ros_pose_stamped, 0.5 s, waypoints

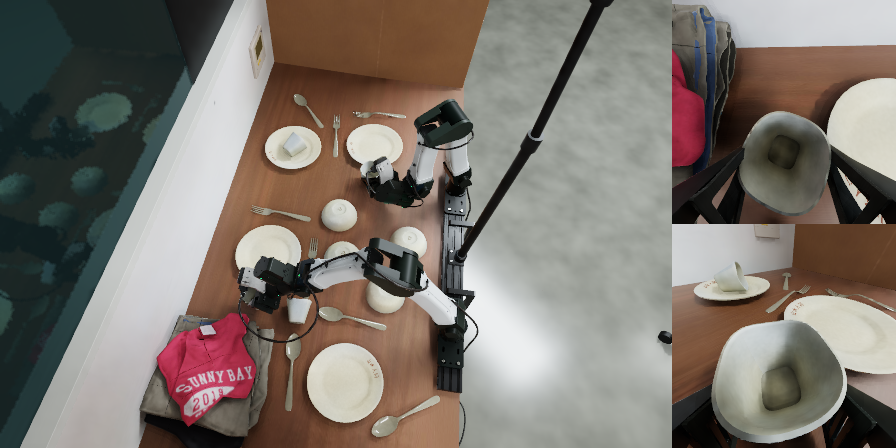R 287 -260 31, 67 -66 -34, -70 -71 1, 63. L 563 238 53, 68 1 -74, 2 -100 0, 73. Camera 255 695 1252, 8 -52 -85, -99 -16 0
right_pose: {position: {x: 0.2873, y: -0.2596, z: 0.0306}, orientation: {x: 0.758, y: -0.308, z: 0.531, w: 0.220}}
right_gripper: {position: 0.0632}
left_pose: {position: {x: 0.5628, y: 0.2381, z: 0.0525}, orientation: {x: -0.932, y: -0.007, z: -0.363, w: 0.005}}
left_gripper: {position: 0.0734}

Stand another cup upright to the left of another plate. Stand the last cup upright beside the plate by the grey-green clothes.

right_pose: {position: {x: 0.2890, y: -0.2585, z: 0.0324}, orientation: {x: 0.758, y: -0.312, z: 0.532, w: 0.214}}
right_gripper: {position: 0.0952}
left_pose: {position: {x: 0.5617, y: 0.2383, z: 0.0603}, orientation: {x: -0.931, y: -0.006, z: -0.365, w: 0.004}}
left_gripper: {position: 0.0949}
